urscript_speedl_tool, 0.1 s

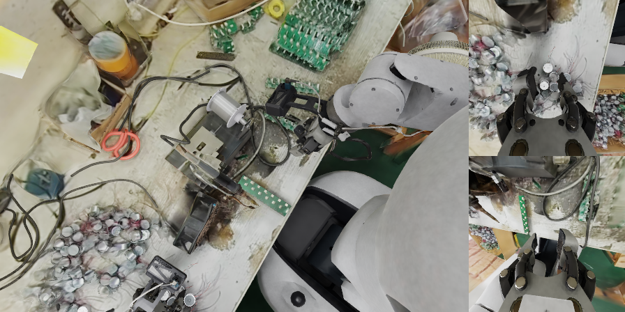R 140 712 170, -38 91 -16, 49 34 80, 40. L -133 753 -134, 23 89 39, 86 1 -51, 39. Camera 812, 0 98 20, 100 0 0

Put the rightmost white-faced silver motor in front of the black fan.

speedl(in_tool([0.000, 0.000, 0.000, 0.00, 0.00, 0.00]), a=5) # right
rq_move(169) # right
speedl(in_tool([-0.025, 0.012, 0.082, -0.05, -0.01, 0.02]), a=5) # left
rq_move(174) # left
